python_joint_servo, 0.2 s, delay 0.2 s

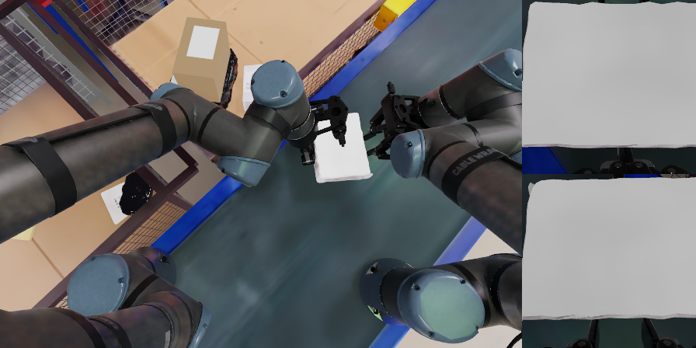R joints -78 -86 -138 -45 116 -86, 350 -245 487, -7 44 -90, 99 14 -1, 40. L joints -118 -96 -126 -37 75 52, 331 -98 496, 4 -31 -95, -99 -15 1, 0. Camera 75 -1 1147, 27 4 -96, 5 -100 -2
right.servo_j([-1.364, -1.493, -2.416, -0.777, 2.031, -1.499])
right.gripper.move(0.040)
left.servo_j([-2.059, -1.674, -2.202, -0.650, 1.310, 0.905])
left.gripper.move(0.000)

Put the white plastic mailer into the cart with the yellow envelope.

right.servo_j([-1.259, -1.485, -2.436, -0.723, 2.045, -1.410])
right.gripper.move(0.039)
left.servo_j([-2.004, -1.595, -2.274, -0.663, 1.307, 0.938])
